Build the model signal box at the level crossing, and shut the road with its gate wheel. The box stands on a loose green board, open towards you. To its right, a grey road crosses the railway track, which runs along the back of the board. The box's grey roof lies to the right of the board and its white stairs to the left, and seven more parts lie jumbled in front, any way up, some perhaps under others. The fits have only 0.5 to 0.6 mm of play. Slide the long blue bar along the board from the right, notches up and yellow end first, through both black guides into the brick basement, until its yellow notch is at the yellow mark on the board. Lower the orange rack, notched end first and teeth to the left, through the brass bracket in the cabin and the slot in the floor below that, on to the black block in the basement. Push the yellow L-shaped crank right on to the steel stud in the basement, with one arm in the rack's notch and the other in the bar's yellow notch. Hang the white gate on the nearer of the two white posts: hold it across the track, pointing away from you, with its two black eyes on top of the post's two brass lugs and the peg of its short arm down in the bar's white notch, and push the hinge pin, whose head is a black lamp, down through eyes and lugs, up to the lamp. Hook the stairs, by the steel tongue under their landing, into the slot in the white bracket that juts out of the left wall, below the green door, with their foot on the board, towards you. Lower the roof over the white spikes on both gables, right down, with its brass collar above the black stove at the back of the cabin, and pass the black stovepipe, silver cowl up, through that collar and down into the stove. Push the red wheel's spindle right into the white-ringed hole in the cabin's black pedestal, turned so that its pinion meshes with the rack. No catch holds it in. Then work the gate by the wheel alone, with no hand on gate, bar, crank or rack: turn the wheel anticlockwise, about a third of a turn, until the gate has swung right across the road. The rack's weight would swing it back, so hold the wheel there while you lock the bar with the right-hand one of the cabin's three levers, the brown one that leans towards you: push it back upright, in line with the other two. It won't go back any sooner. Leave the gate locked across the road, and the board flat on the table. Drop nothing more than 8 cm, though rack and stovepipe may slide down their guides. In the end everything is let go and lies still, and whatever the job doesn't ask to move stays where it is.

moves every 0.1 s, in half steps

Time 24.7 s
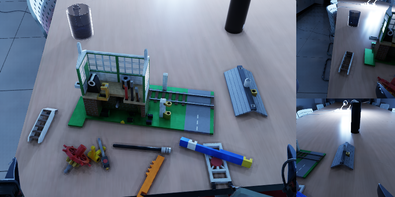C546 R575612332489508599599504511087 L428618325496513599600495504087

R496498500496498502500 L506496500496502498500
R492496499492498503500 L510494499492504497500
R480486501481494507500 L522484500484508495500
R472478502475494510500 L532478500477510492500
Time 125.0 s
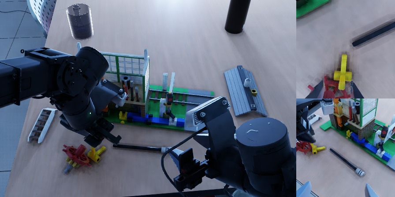C546 R515613332444546569582515556059 L469636351508598520580506441029

R531472454504542524500 L501506490494502498500
R537472457506540527500 L503506492
R543472461506538529500 L503506492
R545472463506536529500 L503506492
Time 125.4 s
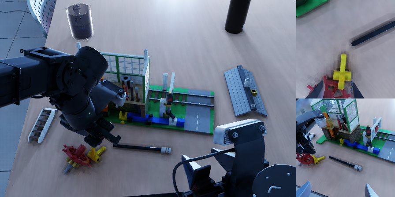C546 R522606322454533582588527538059 L469636351509598520580505441029

R538480475506534531500 L501506492
R529486484506532531500 L500506494
R506494500506532532500 L500504496
R487498513506532534500
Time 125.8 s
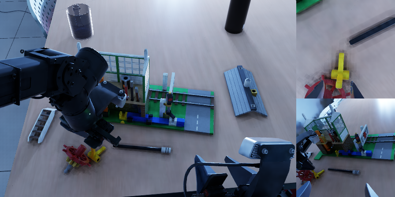C546 R525605320466523591588542523059 L469636350509598519580504440029

R477508518506528532500
R479512518506524531500
R483510517506520527500
R489508511504518522500
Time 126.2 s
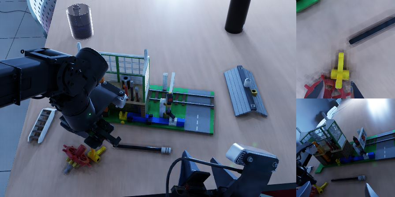C546 R521608322475516595584553513059 L469636350509598518580504440029

R493508510503514518500
R495510508503512514500
R496510506503510514500
R498508506501510512500
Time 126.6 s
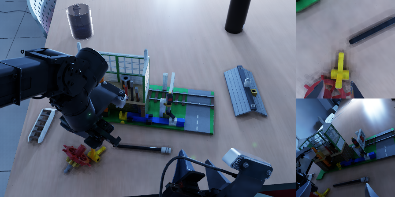C546 R520610324480513597580560509059 L469636350509598518580504440029

R498510504501510510500
R498512504501510510500
R498506504501506508500
R500498502502504506500
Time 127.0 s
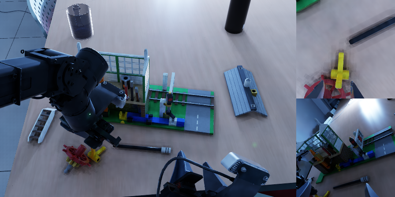C546 R519612324484512598577564505059 L469636350509598518580504440029

hold
hold
hold
hold
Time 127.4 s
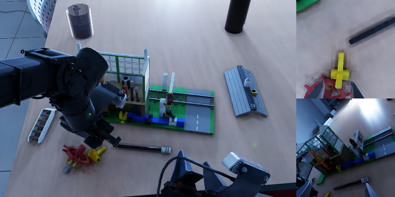C546 R519612324484511598577564505059 L469636350509598518580504440029

hold
hold
hold
hold
L500510502
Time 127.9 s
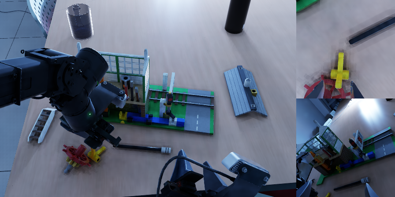C546 R520612325485511598576564505059 L469636350509598518580504440029

L502520504
L505532508500502500500
L507532513
L507528513
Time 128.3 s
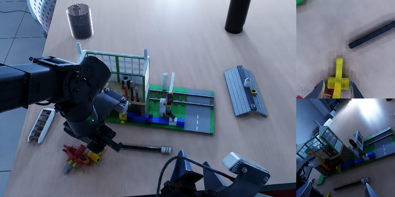C546 R519612325485511598576564505059 L470642351509598517580503440029

L505522510
L505518508500502500500
L504514506
L504512506
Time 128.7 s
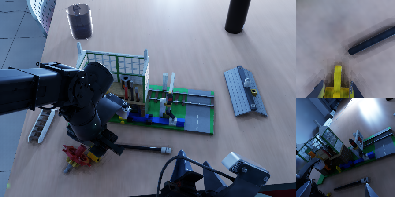C546 R519612325485511598576564505059 L470646351508598515579503439029

L503510510
L503508508
L502508504
L502508504
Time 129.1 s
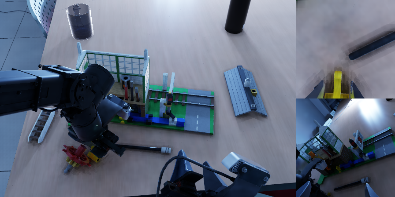C546 R519612325485511598576564505059 L471648352508598516579503439029

L502504504
L502500504
L502500504
L502498504
L502498504
hold
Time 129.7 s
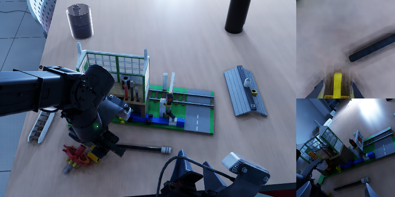C546 R519612325485511598576564505059 L471648352509598516579503439029

hold
R500500500500500500475 L500500502502500500470
R500500500500500500475 L500500502502500500470
R500500500500500500487 L500500500500500500485
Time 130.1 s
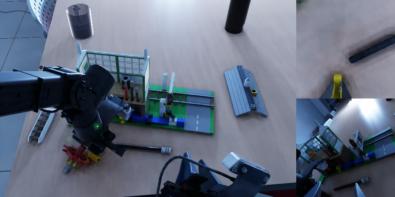C546 R519612325485511598576564505035 L471648352509598517579503439008

L500500500500500500493
L500500500500500500493
L498500500500500500493
hold
R497502508 L500496502
R497502514 L498492504
R494502522 L498478506
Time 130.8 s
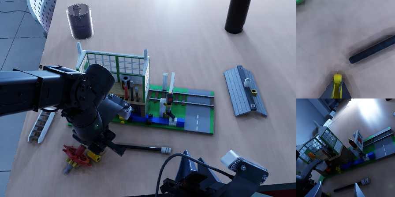C546 R519612326485511598576565504034 L471648353509598517579503439008

R494502524 L499464508
R494502524 L504454502498492496493
R495500520 L510450497499488492493
R495500512 L521458491497478486493
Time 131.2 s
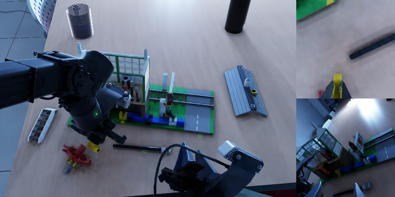C546 R519613330486511598576565504034 L472640354511598517582501442008

R496500504 L529468490495472480493
L535474487494468475493
L537476487494466473493
L539476487492464473493
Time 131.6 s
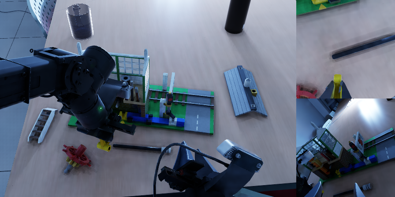C546 R519613331485511598576565504034 L479636351521596517590487459008

L541476489492464473493
L539476489490464473493
L539474487490466471493
L537474485488466471493
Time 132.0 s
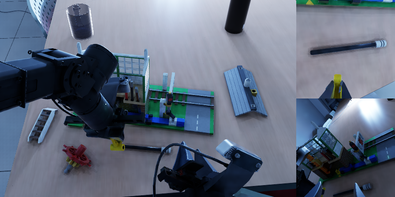C546 R518613331485511598576565504034 L485632349533593517594470481007

L539472485486468471493
L539470485484468473493
L539470483484468473493
L538470481482470473493
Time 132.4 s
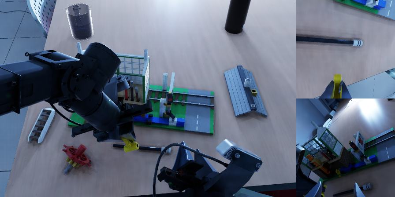C546 R518613331485511598576565504034 L492627345544588516589455503007

L538470481480470470493
L535470483478470472493
L535470485478472472493
L535474489476474472493
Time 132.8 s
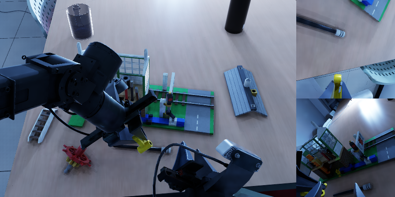C546 R518613331485511598576565504034 L498623342555582514578443526007

L534480494474474472493
L534486500474476472493
L534490504472476474493
L533494508470478474493
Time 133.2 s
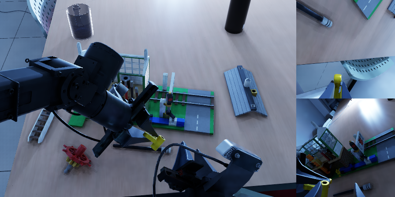C546 R518613331485511598576565504034 L504621342566574510563438547007

L531494508470478474493
L529492508470480476493
L527492508468480476493
L528492506466482475493
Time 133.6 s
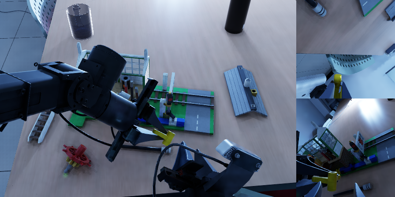C546 R518613331485511598576565504034 L509620343575566506547441566008

L528488506468484476493
L526490504466484475493
L524490504466486477493
L516492503475492484493
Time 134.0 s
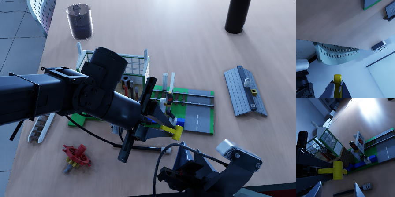C546 R518613331485511598576565504034 L513620344582557501533451581008

L514492501477492486493
L516488503473492484493
L514490501477494484493
L512490501475494486493
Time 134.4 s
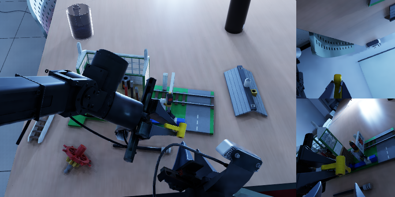C546 R518613331485511598576565504034 L515619345586551498525461588008

L514488501473494484493
L512492499477496486493
L508492499485498489493
L504494498490500493493
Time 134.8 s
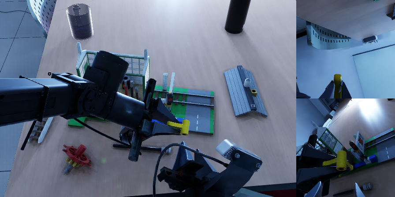C546 R518613331485511598576565504034 L517618345589545495520470593008

L502496500494500496493
L502496500
L502494500
L502496498
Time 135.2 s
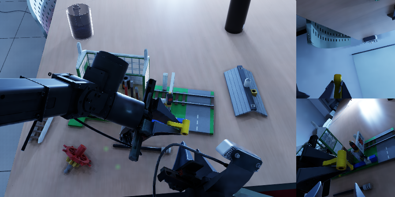C546 R518613331485511598576565504034 L517618345590544495520471594008

hold
hold
hold
hold
R499502510
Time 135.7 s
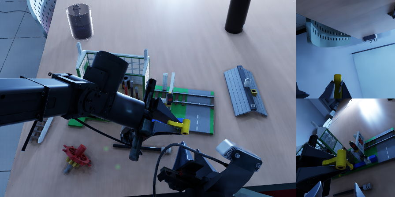C546 R518613331485511598576565504034 L517618345590543494520471594008

R499502518
R496502526500500498500
R494500530
R494500528
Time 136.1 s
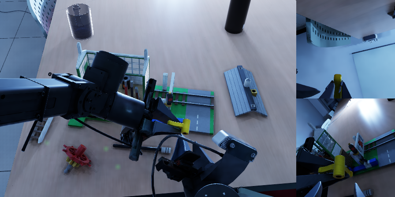C546 R518613336486511598577564504034 L517618345590543494520471594008

R495500520
R497502516
R497502514
R497500514
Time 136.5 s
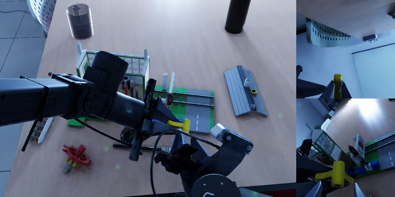C546 R517614339486512598577564504034 L517618345590543494520471594008

R497500514
R497500510
R497498508
R497498508
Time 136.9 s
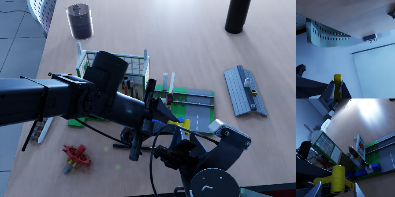C546 R517614341485512598577564504034 L517618345590543494520471594008

R498500504
hold
hold
hold
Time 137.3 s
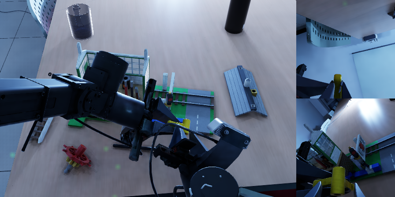C546 R517614342485512598577564504034 L517618345590543494520471594008

R500500500500500498466
R500500500500500498466
R500500500500500500481
R502500500500500500486
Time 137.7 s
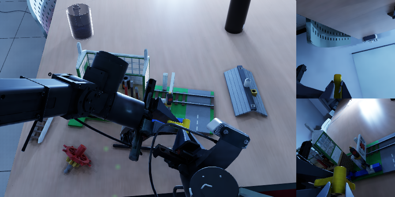C546 R517614342485511598577564504014 L517618345590543494520471594008

R500500500500500500486
R500500500500500500486
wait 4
L500498500500500500519
L500498500500500500519
L500500500500500500514
hold
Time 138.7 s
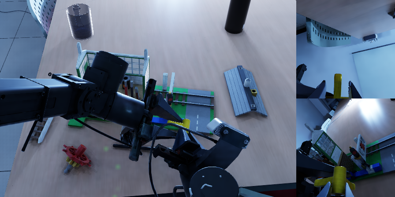C546 R517614342485511598577564504014 L517618344590543494520471594025

hold
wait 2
L492496501
L484492503
L466484504
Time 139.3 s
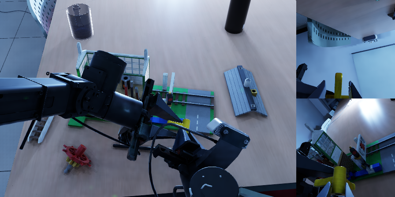C546 R517614342485511598577564504014 L515617345590543494520472594026

L452476504504502500500
L447476506514502499500
L447478506520504497500
L455484509530506496500
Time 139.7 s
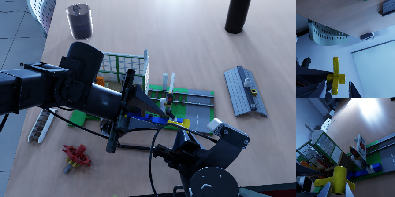C546 R517614342485511598577564504014 L506613347590543498520464591026

L461490511536506497500
L465490513542506499500
L467488516544506497500
L465488515546506499500
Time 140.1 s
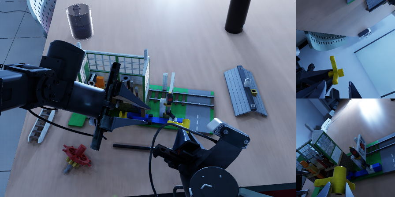C546 R517614342485511598577564504014 L499612349591542505522443579026

L467490516546506499500
L467490514548506502500
L465490513548506502500
L465490513548506503500
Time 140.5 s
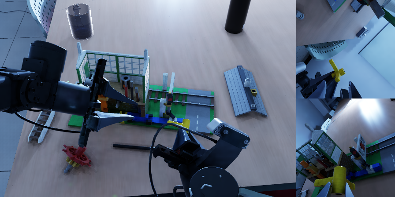C546 R517614342485511598577564504014 L492611352591540514525424560026

L465490511546506503500
L467490512546506505500
L467488512548504505500
L467490510548504505500
